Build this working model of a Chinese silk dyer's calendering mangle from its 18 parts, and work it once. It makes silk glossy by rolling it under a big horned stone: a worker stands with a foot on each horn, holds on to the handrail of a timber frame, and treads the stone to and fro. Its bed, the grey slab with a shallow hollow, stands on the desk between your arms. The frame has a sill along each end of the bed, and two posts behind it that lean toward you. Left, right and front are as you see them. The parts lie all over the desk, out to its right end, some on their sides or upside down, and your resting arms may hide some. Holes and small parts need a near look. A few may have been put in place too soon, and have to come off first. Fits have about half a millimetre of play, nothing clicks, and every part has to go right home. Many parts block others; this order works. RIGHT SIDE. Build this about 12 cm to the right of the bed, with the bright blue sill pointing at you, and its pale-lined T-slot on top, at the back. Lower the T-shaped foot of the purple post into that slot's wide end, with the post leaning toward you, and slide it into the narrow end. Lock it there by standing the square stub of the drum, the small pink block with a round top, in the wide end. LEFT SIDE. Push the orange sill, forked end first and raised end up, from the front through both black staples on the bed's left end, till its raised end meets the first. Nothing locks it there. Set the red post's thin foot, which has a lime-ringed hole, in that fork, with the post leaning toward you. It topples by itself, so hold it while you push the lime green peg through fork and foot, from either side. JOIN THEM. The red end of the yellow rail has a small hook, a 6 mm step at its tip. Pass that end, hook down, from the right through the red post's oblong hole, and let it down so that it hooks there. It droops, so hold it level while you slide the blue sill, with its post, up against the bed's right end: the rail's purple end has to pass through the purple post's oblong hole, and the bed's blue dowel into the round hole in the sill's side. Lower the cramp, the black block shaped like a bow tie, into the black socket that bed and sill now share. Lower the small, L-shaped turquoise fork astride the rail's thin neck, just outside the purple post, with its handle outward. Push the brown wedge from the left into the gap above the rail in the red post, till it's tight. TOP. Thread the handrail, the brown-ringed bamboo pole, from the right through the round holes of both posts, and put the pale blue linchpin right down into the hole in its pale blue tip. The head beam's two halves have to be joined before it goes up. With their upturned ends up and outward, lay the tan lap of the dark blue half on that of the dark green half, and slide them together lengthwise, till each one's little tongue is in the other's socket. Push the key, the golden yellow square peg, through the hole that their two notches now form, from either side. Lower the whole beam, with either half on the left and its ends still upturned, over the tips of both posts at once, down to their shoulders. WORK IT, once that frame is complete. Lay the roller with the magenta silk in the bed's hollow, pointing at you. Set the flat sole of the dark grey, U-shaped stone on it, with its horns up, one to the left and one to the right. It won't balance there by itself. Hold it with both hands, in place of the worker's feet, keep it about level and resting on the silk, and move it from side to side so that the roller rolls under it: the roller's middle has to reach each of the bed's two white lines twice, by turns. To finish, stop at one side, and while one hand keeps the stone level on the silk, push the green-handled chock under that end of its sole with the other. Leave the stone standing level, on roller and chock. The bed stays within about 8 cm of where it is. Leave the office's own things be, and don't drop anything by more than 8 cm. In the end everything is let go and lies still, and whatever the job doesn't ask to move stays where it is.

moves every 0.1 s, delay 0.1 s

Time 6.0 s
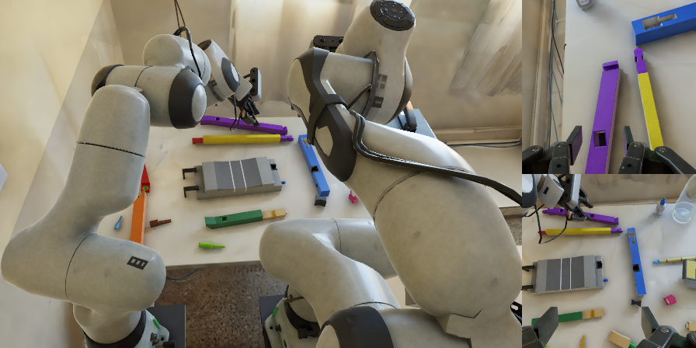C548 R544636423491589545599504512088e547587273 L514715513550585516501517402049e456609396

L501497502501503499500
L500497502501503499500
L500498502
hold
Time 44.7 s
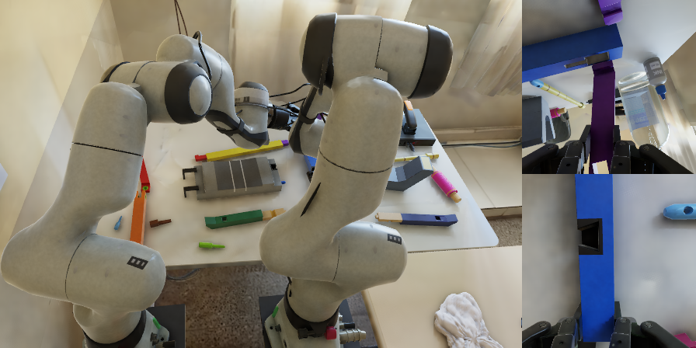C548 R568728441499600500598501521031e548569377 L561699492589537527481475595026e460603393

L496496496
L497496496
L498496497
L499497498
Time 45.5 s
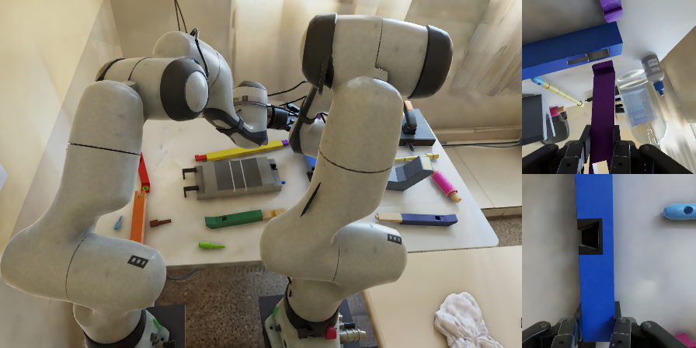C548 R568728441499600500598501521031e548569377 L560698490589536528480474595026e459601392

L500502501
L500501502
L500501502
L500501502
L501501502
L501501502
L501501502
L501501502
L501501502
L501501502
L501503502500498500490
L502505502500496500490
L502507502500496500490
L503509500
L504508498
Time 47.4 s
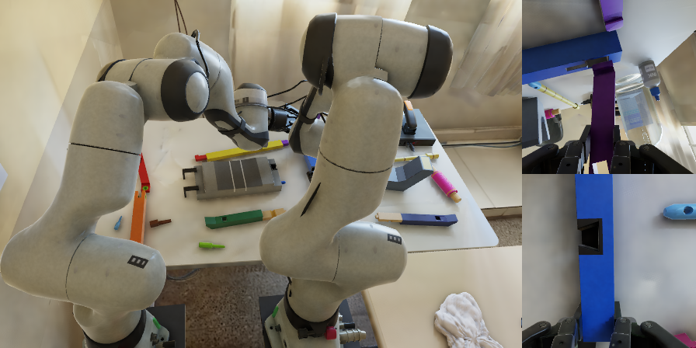C548 R568728441499600500598501521031e548569377 L559700491588536531477475594026e459602392

L503502500
L502501500
hold
hold
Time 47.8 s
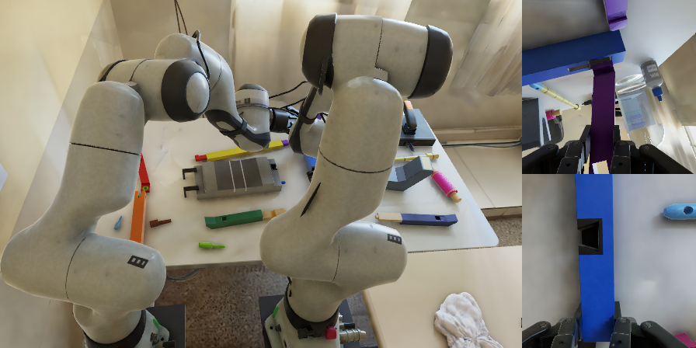C548 R568728441499600500598501521031e548569377 L560700491588536531477475594026e460602392

L500499502
L500500502
L500501502
L500504501
L500506501
L500508500500501500490
L500511500500502500490
L500514499500503500490
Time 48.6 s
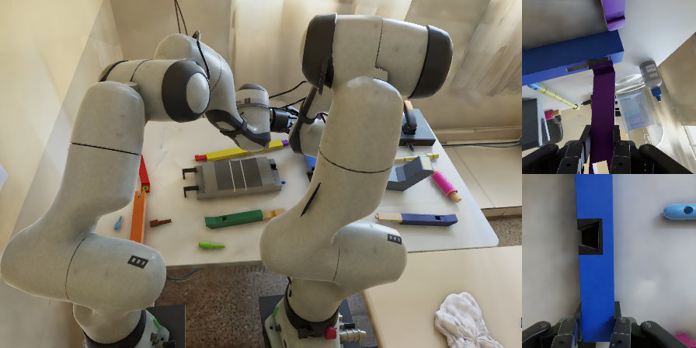C548 R568728441499600500598501521031e548569377 L560700491588536532477474594026e460603392

L500517498500504500490
L499517497500504501490
L498517497500504501490
L500500500500500500490
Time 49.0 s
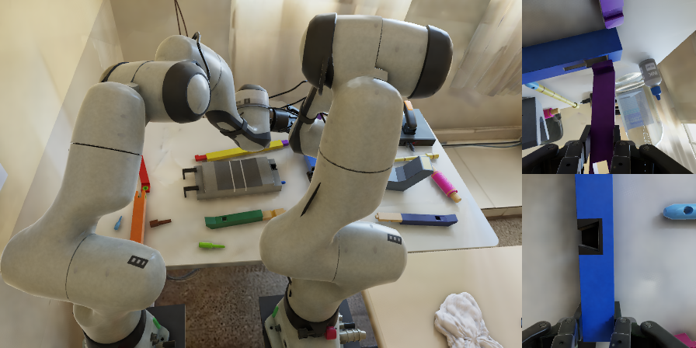C548 R568728441499600500598501521031e548569377 L561700492588535531477474594026e460603393

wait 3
L500497500
L500493500
L498493497500503500490
L496493494501505499490
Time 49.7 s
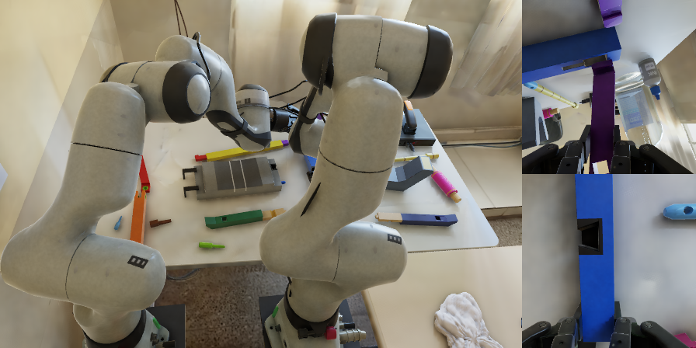C548 R568728441499600500598501521031e548569377 L561700492588535532476474594026e460604393

L496494493500506500490
L496495493500505500490
L495496494500504500490
L495496494499504500490
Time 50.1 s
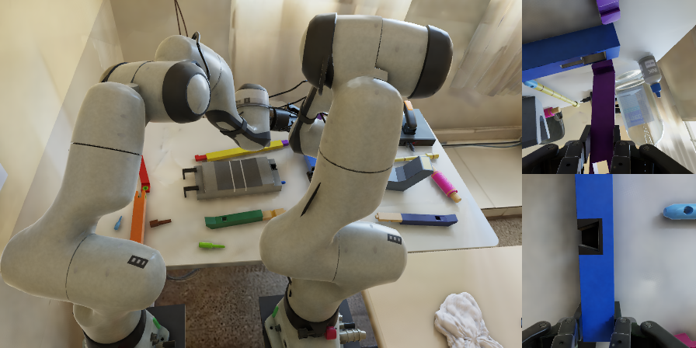C548 R568728441499600500598501521031e548569377 L561699492589534531478473594026e460604393

L495496494499504500490
L495496494499504500490
L495496495499503500490
L496496496
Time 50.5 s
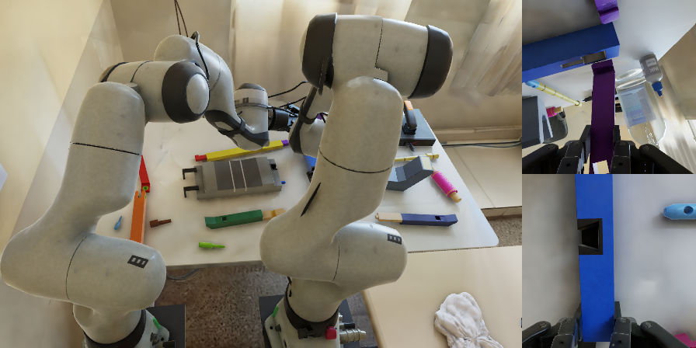C548 R568728441499600500598501521031e548569377 L561699492590534529480473594026e459604393

L498497495
L499498495
L499498495
L499499496
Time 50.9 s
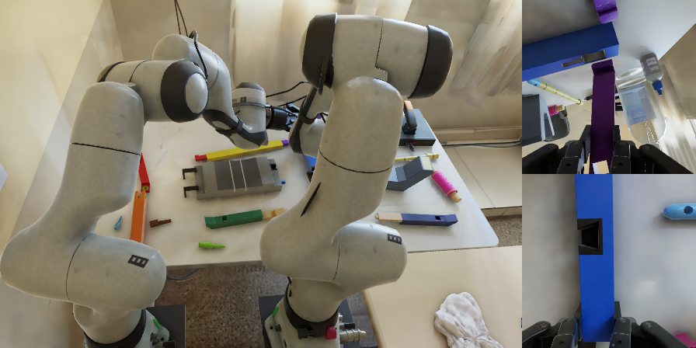C548 R568728441499600500598501521031e548569377 L560698491590534528481473594026e459603393

L499500497
hold
hold
hold
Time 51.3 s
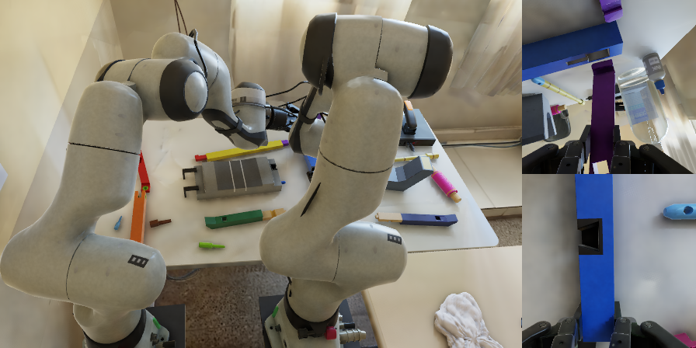C548 R568728441499600500598501521031e548569377 L560698490590534527481474595026e459602393

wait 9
L501502502
L501504503
L501506503
L501507503
L501507503
L502507503
L502507503
L502507503
L502506503
L502504503
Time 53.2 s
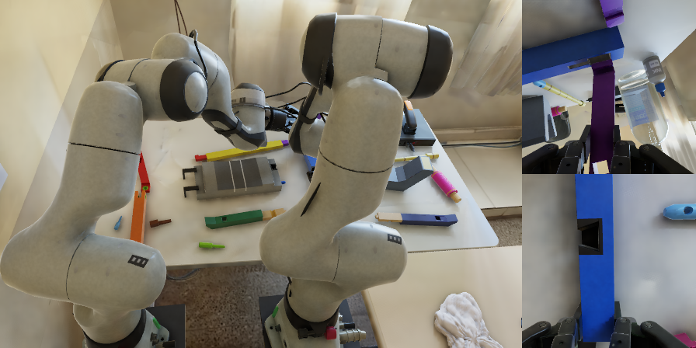C548 R568728441499600500598501521031e548569377 L559700490590535527481474595026e459602393

L502501504
L502500504
L502500502
hold
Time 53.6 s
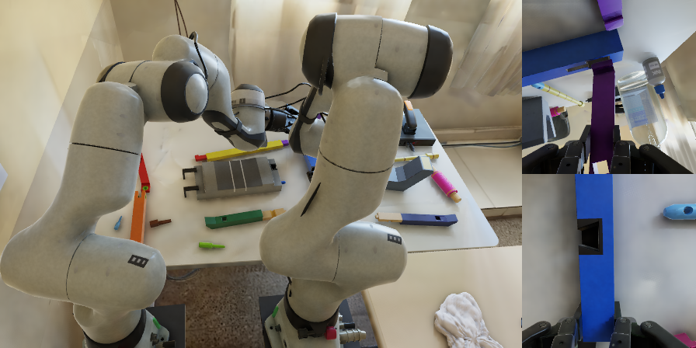C548 R568728441499600500598501521031e548569377 L560700491590534527481474595026e459604393

hold
hold
hold
hold
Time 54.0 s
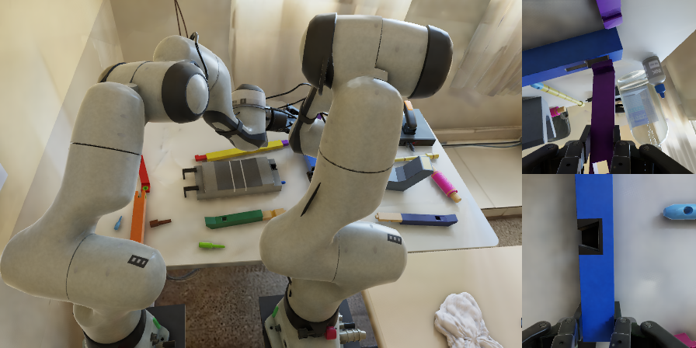C548 R568728441499600500598501521031e548569377 L560700491590534527481473595026e459604393

L499501500
hold
L499504500
L499506500
L499508500
L499511499
L499514499
L499517498
L499517499
L500500500
L500500500500500500490
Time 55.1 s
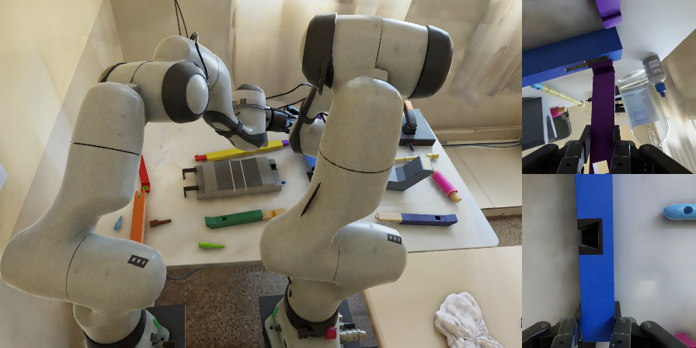C548 R568728441499600500598501521031e548569377 L560700491590534527482473594026e459604393

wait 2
L499496499
L499492499499499500490
L499492499
L499492499
L499493498
L499493498
L499494497
L499494497
L499496497
L498499496
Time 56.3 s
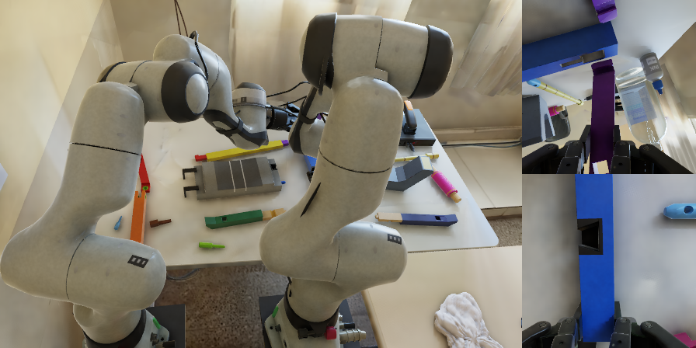C548 R568728441499600500598501521031e548569377 L561698492590534528481472594026e459603393

L498501496
L498502496
L498501498
hold
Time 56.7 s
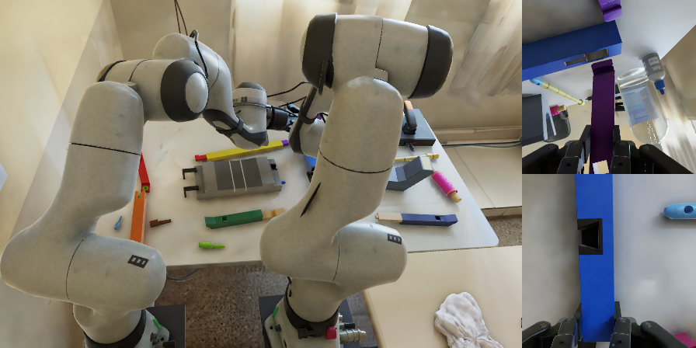C548 R568728441499600500598501521031e548569377 L561698490590534527481473595026e459602393

L498499501
L498498502
L499499502
hold
hold
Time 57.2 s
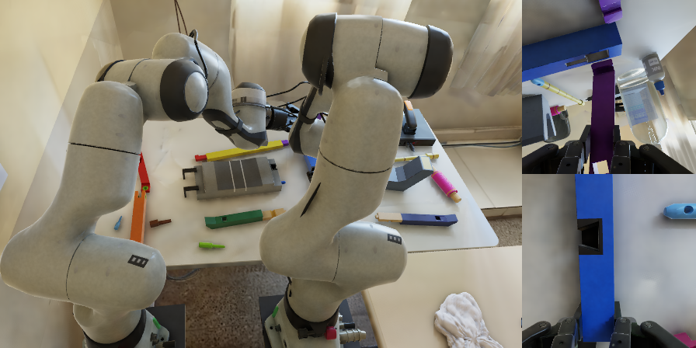C548 R568728441499600500598501521031e548569377 L560698491590535528481474595026e459602393

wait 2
L501502499500498500490
L501504499500495500490
L501506498501495500490
L501507497501497501490
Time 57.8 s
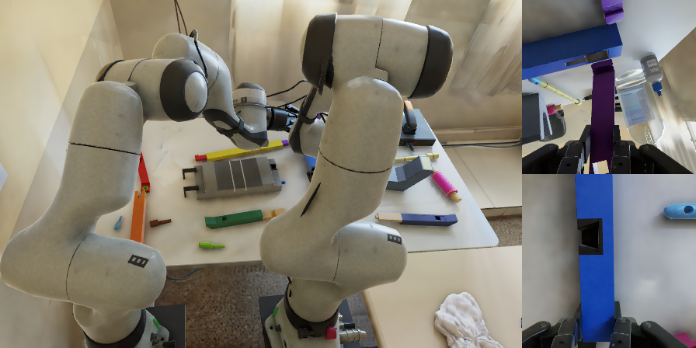C548 R568728441499600500598501521031e548569377 L560699491589534530477475594026e459602393

L500505498
L499503500
L499501501
hold
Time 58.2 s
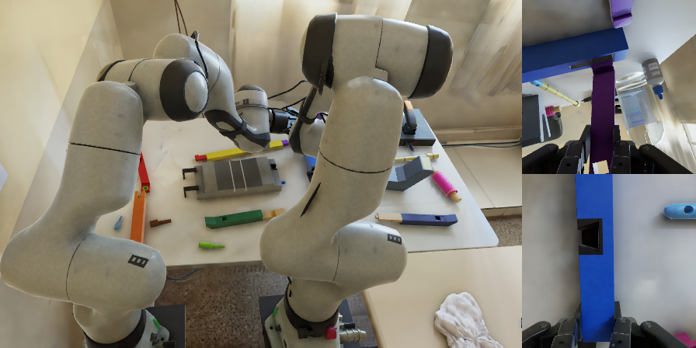C548 R568728441499600500598501521031e548569377 L560700490589534532476476594026e459602392

hold
L500501501
L500502501
L500504501
L500506500
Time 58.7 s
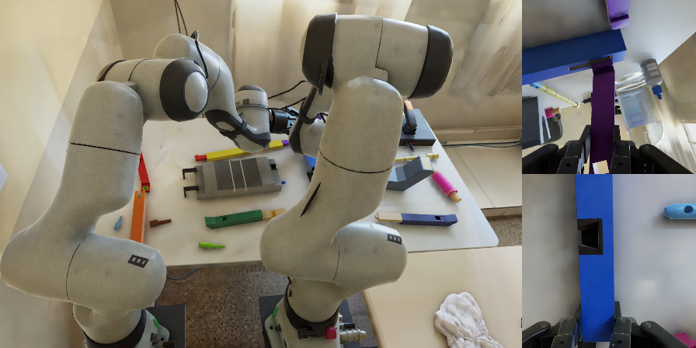C548 R568728441499600500598501521031e548569377 L560700490588534532476474594026e459602392

L500508501501502500490
L500511501500503500490
L500514501500504500490
L500517501500506500490
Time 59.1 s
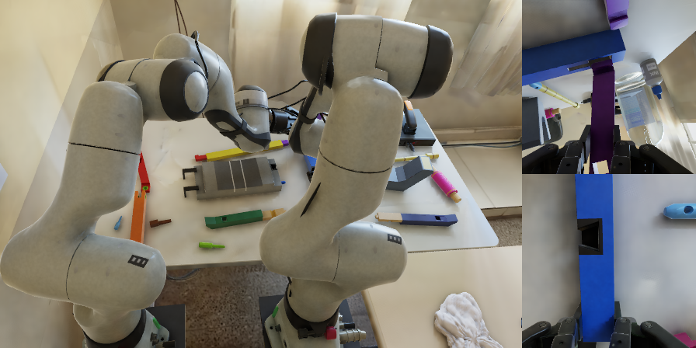C548 R568728441499600500598501521031e548569377 L560700490588534532476474593026e459602393

L501517501500506500490
L501517502500505500490
L501517502499504500490
L502517502499503500490
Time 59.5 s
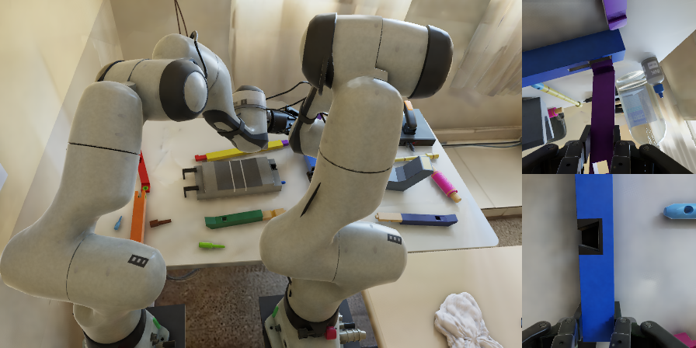C548 R568728441499600500598501521031e548569377 L560700490589534530478473594026e459602393

L502517502499503500490
L502517502499503500490
L502516503
L502517503
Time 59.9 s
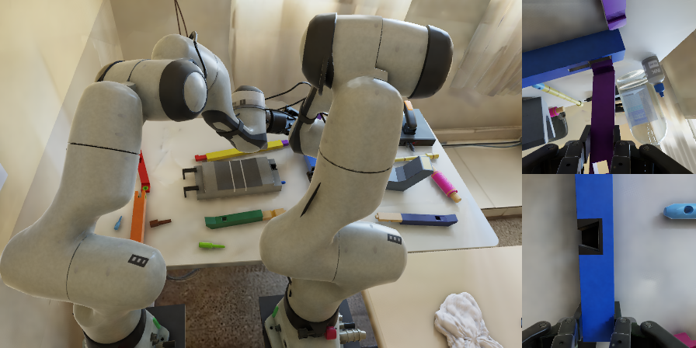C548 R568728441499600500598501521031e548569377 L560700490590533529479472594026e458603393

L502517503
L502516503
L502512502
L501507502
L501502501499501501490
L500497501
L501495502
L502492503
L502492502
L502493502
L502494501
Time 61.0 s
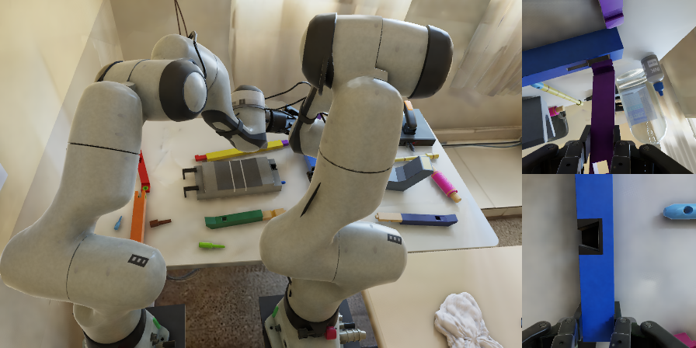C548 R568728441499600500598501521031e548569377 L560700490590533529480472594026e458603393

L502495501
L502495501
L502495501
L502495501
L501497500
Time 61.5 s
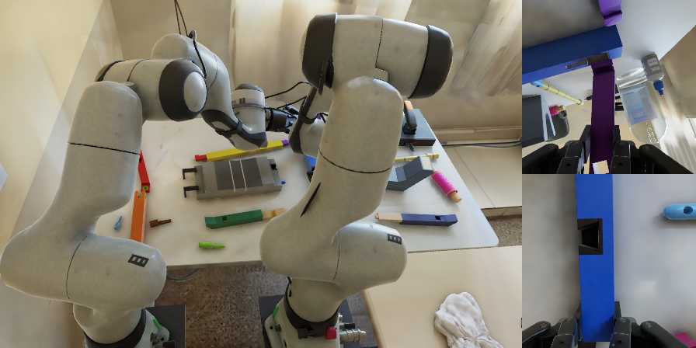C548 R568728441499600500598501521031e548569377 L560699491590533529480473594026e458603393

hold
hold
L501502499
L501502499
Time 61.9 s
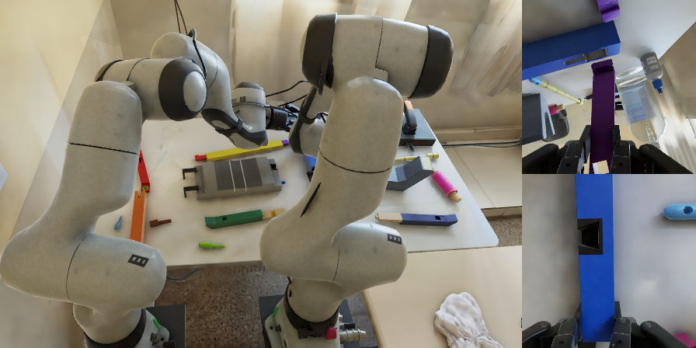C548 R568728441499600500598501521031e548569377 L560698491590534528480473594026e458602393

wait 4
L500503502499503500490
L501505503499506499490
L501506504500506499490
L502506506500504498490
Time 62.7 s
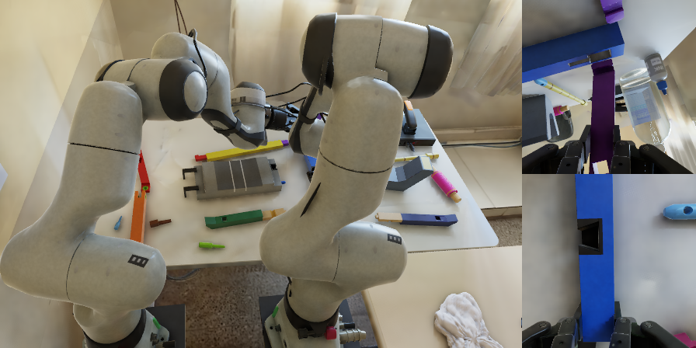C548 R568728441499600500598501521031e548569377 L560698490590535525484474595026e458602393

L503507505500502498490
L505507504
L505505504
L505504504
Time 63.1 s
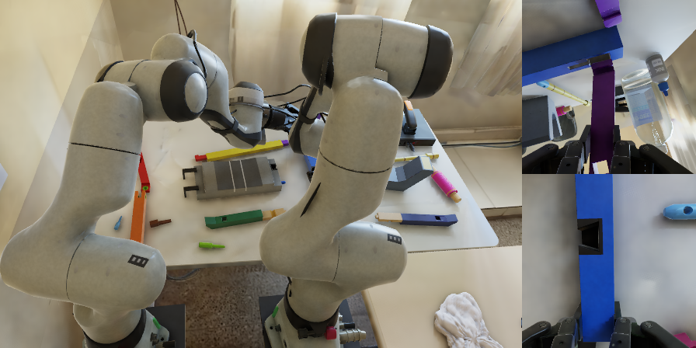C548 R568728441499600500598501521031e548569377 L559699490591535523486474595026e458603393

L504503505
L503503505
L503504505
L502503503
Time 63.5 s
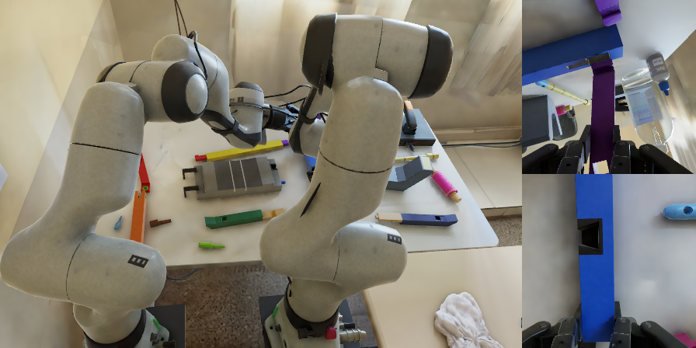C548 R568728441499600500598501521031e548569377 L560699491591535523486474595026e459604394

L502502502
hold
hold
hold
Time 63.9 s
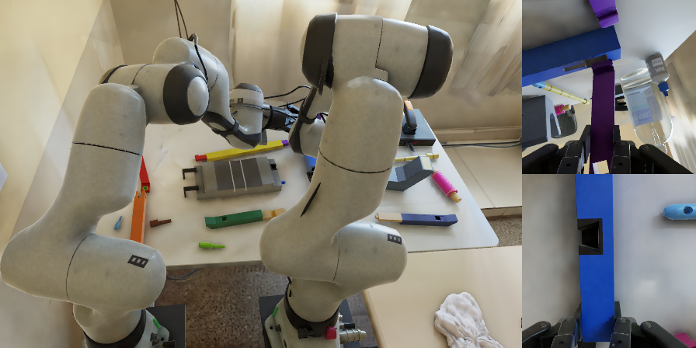C548 R568728441499600500598501521031e548569377 L561700492592533523486474596026e459606394

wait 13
L499501499
L499502499
L499504499
L499506499
L499509498500499500490
L498512498500497500490
L498514497500496500490
L498517496500494500490
L500500500500500500490
L500500500500500500490
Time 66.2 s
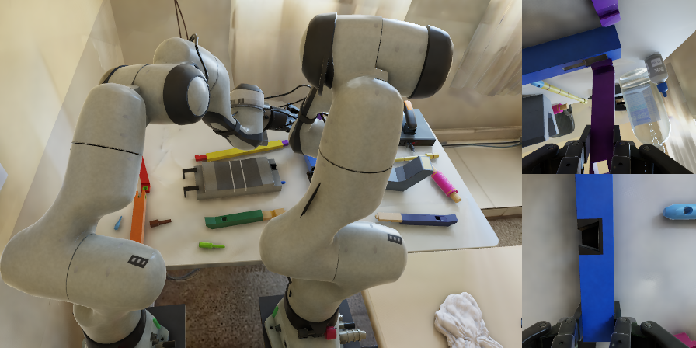C548 R568728441499600500598500521031e548569377 L561700492591533524484475595026e459606394

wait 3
L499497500
L499493500
L498493498500498500490
L496493496500496500490
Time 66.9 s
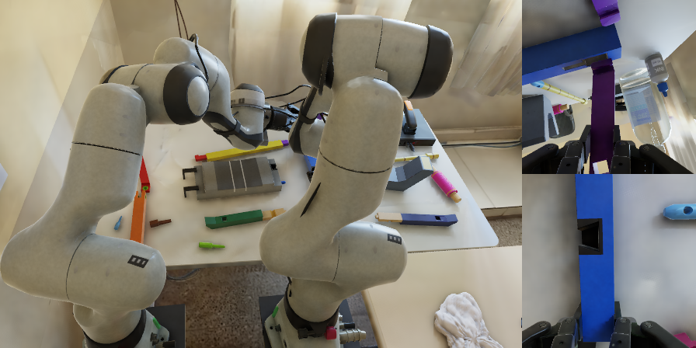C548 R568728441499600500598500521031e548569377 L561700492591533524484474595026e459606394

L496493496500496500490
L497493496500497499490
L497493496501497499490
L497493497501498498490
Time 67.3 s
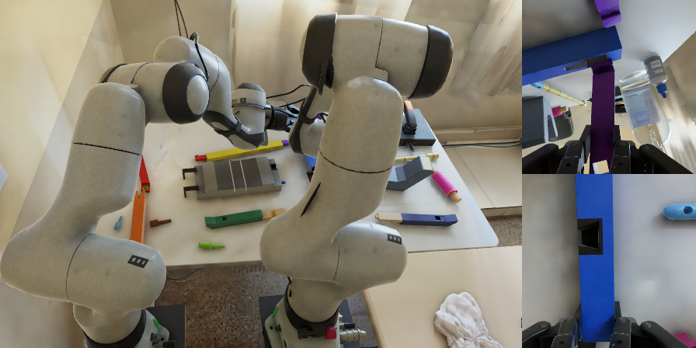C548 R568728441499600500598500521031e548569377 L561700491590535525483475595026e459605394

L498493498501498498490
L498493498501498498490
L498493498
L498494499
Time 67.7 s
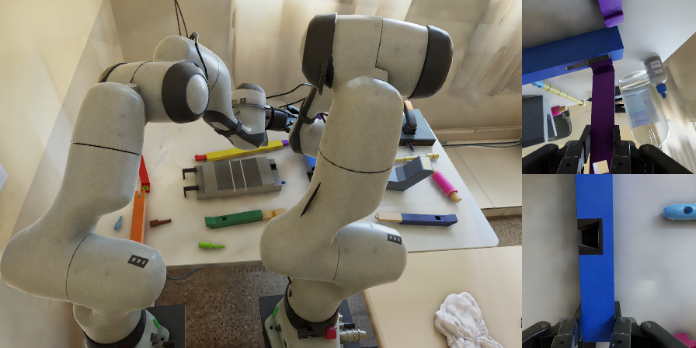C548 R568728441499600500598500521031e548569377 L560700491590534526482475595026e459604393

L499495500
L499497501
hold
hold
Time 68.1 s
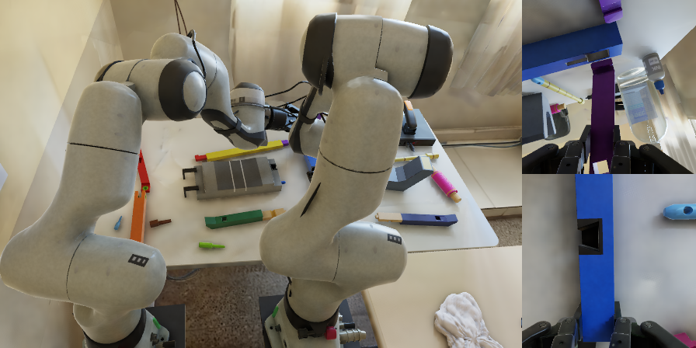C548 R568728441499600500598500521031e548569377 L560698491590533527481474595026e458603393

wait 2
L501503500500500498490
L501505500501501497490
L501506500
L501507501
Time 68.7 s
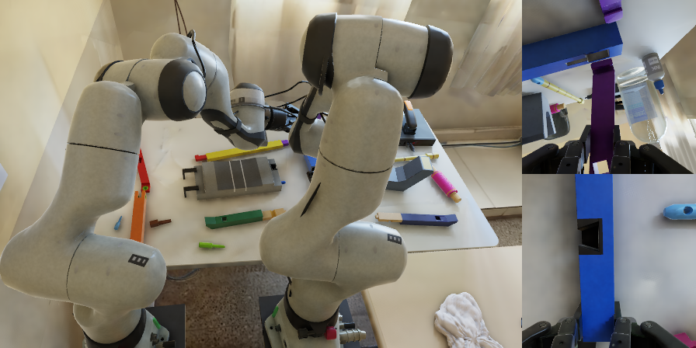C548 R568728441499600500598501521031e548569377 L560698490590533527481474595026e458603393

L501506502
L502506503
L503505503
L503505503
L503505503
L503505503
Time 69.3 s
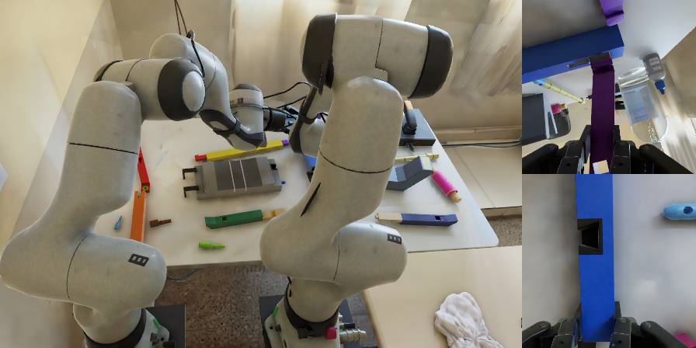C548 R568728441499600500598501521031e548569377 L559699490591532527481474595026e457603393

L503505504
L502503505
L502501506
L502500505
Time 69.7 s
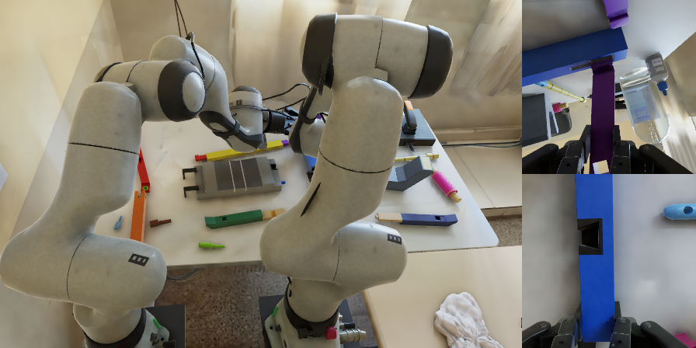C548 R568728441499600500598501521031e548569377 L560700490591531526481474595026e457604394

L502500503
hold
hold
hold
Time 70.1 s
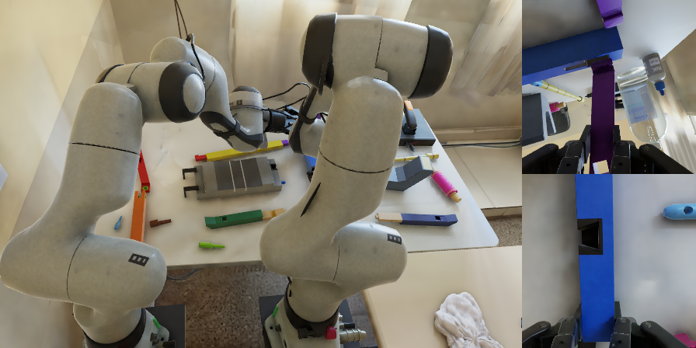C548 R568728441499600500598501521031e548569377 L560700491591530527481474595026e457605394

hold
L499501498
L499502498
L499504498
L499506498
L499509499
L500511499
L500514499
L500517499
L500517499
L500500500
L500500500500500500490
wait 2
L500496499
L500493498499500502490
L500493498
L499494498
L498495497
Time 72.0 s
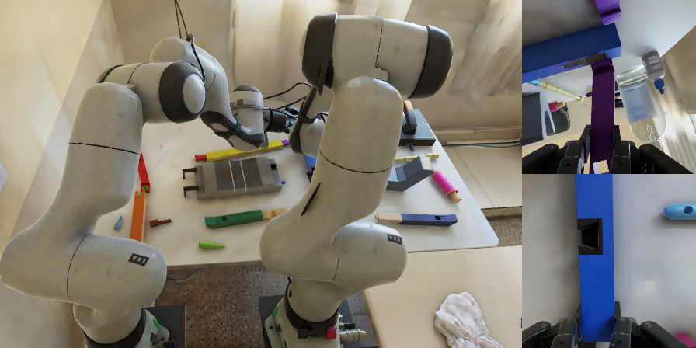C548 R568728441499600500598501521031e548569377 L561699491592530527481473594026e457605394

L498495496
L498496496
L498497495
L499499494
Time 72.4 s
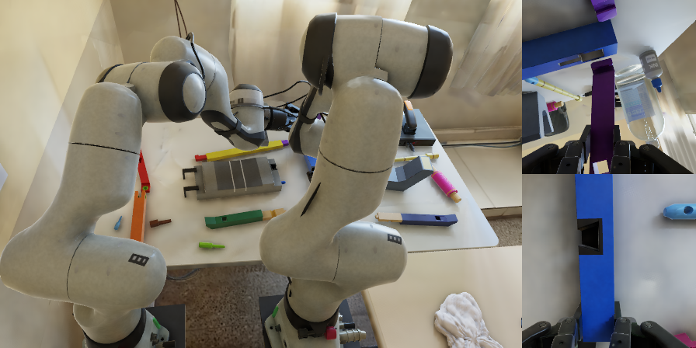C548 R568728441499600500598501521031e548569377 L560698492591530528480473594026e457605394

L499501493
L499502495
L499502497
L499502499
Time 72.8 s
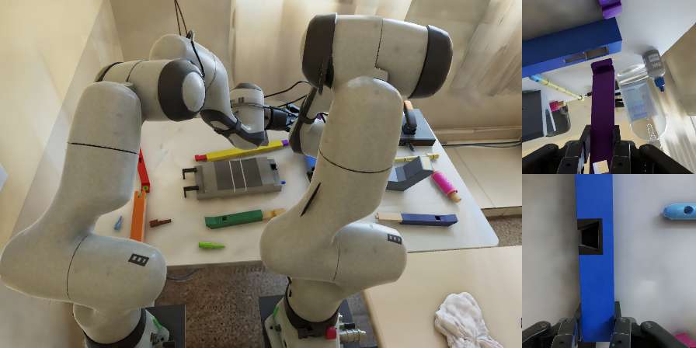C548 R568728441499600500598501521031e548569377 L561698491591531527481474595026e457603394

hold
hold
hold
hold
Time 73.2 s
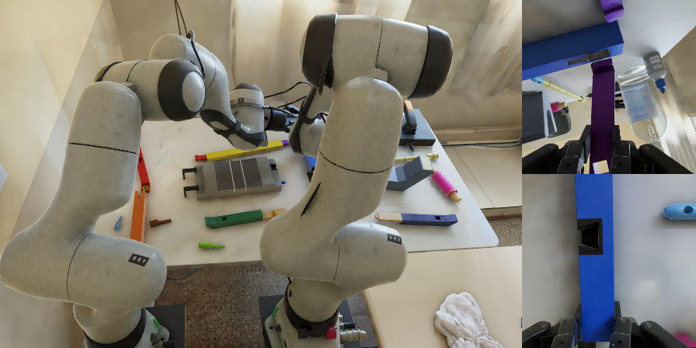C548 R568728441499600500598501521031e548569377 L560698490591532527481474595026e457603393

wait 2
L500501501
L500503500
L500505500501500499490
L500506500
L501506500
L501505500
L501504501
